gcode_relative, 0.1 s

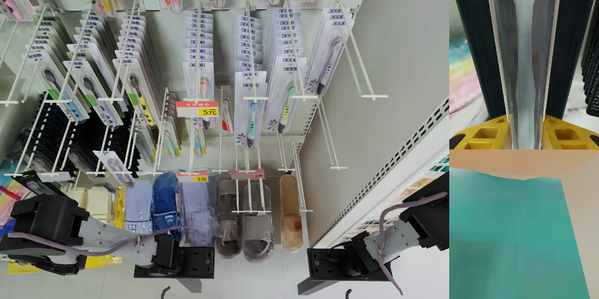R 270 -508 789, 83 -1 -56, -2 -100 -2, 94. L 157 585 544, 93 34 -12, 34 -94 -1, 18. Camera -151 80 1371, 49 2 -87, 1 -100 -2

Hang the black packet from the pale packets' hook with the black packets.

T2 G91 G1 X0.0 Y0.0 Z0.0 A0.2 B0.0 C0.2 S0.0
